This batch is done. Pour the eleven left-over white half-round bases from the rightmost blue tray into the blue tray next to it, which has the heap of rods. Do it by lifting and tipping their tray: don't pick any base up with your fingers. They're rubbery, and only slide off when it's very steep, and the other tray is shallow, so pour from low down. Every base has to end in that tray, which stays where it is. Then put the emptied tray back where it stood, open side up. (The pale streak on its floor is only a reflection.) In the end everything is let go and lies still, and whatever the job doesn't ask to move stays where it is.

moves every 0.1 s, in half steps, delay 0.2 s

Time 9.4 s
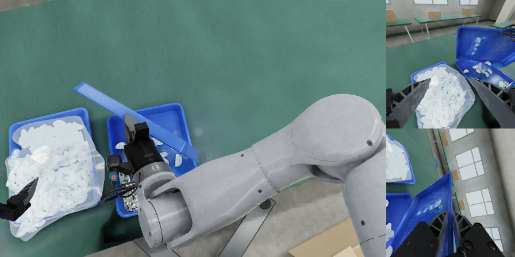C566 R460644322454513588518404524006e553595289 L406656294524557579596498472083e415613170

R492526448522476487495
R500522451522478491495
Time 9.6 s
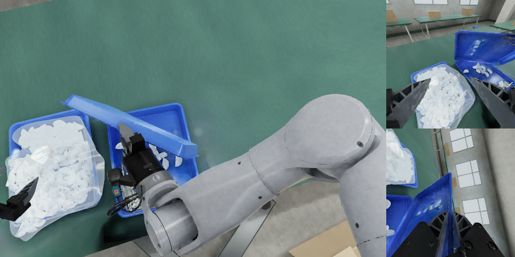C566 R458647317446508584511402517006e551594288 L406656294524557579596498472083e415613170

R504518466515484494495
R506516479509490495495
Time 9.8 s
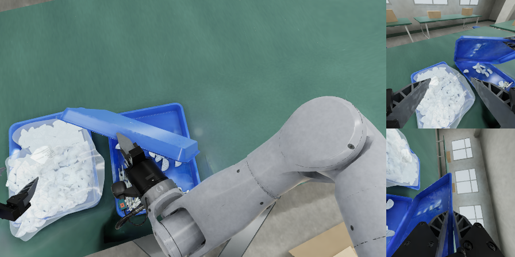C566 R457648312439503579508401509006e550594288 L406656294524557579596498472083e415613170

R504506490505496497495e510512500
R503504496e512512500
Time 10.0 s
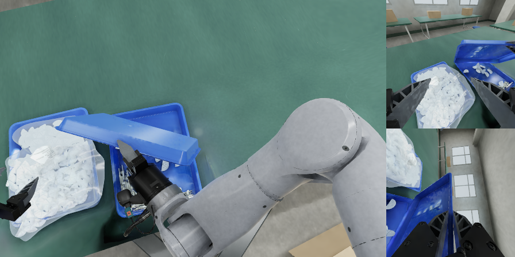C566 R458650310436501577506400506006e550595288 L406656294524557579596498472083e415613170

R506504501
R504504501
